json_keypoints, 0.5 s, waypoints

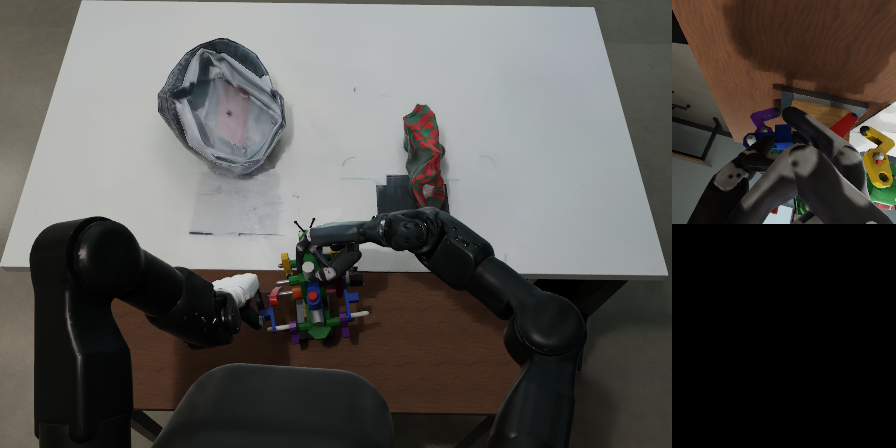R 446 26 172, -72 65 -25, 67 74 1, 17, tips -74 93 151, -80 133 160, -83 101 130, -110 121 131, -96 103 84. L 402 101 96, -4 -70 -72, 96 18 -23, 13, tips 65 102 153, 68 139 158, 74 111 130, 101 133 132, 88 112 84. Camera 28 -40 1102, 49 2 -87, 5 -100 1
{"right": {"points": [532.2, -52.4, 202.2, 433.9, 12.0, 171.5, 458.5, 39.2, 171.9], "thumb": [-73.8, 92.6, 150.5], "index": [-80.1, 133.0, 160.0], "middle": [-82.7, 101.5, 129.6], "ring": [-110.3, 120.9, 130.8], "little": [-96.5, 103.3, 84.4]}, "left": {"points": [407.3, 184.5, 181.9, 418.0, 103.9, 92.1, 386.2, 98.0, 99.8], "thumb": [64.7, 101.6, 153.0], "index": [68.3, 139.4, 157.7], "middle": [73.8, 110.9, 130.1], "ring": [101.2, 132.7, 132.2], "little": [88.4, 111.7, 83.6]}}

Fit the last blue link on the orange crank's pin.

{"right": {"points": [529.5, -49.1, 199.7, 436.2, 20.7, 169.6, 449.5, 35.7, 169.6], "thumb": [-73.8, 92.8, 150.5], "ring": [-110.3, 120.8, 130.8]}, "left": {"points": [409.8, 190.6, 168.5, 414.9, 94.3, 96.3, 395.5, 92.0, 100.7], "thumb": [64.7, 101.5, 153.1], "index": [68.3, 139.2, 157.7], "middle": [73.7, 110.9, 130.0]}}
